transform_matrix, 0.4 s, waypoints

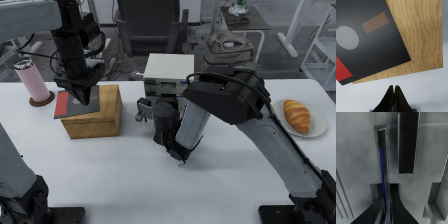R 396 1 63, 99 -11 -1, 1 0 100, 9. L 282 240 150, -5 4 -100, -21 -98 -3, 3. Camera -178 0 563, 70 1 -71, 0 -100 -2
right matrix: 0.105 0.006 0.994 0.396 0.994 0.000 -0.105 0.001 -0.001 1.000 -0.006 0.063; gripper: 0.009
left matrix: 0.977 -0.206 -0.052 0.282 -0.204 -0.978 0.042 0.240 -0.059 -0.030 -0.998 0.150; gripper: 0.003

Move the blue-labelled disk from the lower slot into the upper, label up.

right matrix: 0.100 0.005 0.995 0.398 0.995 0.000 -0.100 0.003 0.000 1.000 -0.005 0.061
left matrix: 0.977 -0.212 -0.023 0.277 -0.212 -0.977 0.002 0.232 -0.022 0.003 -1.000 0.159
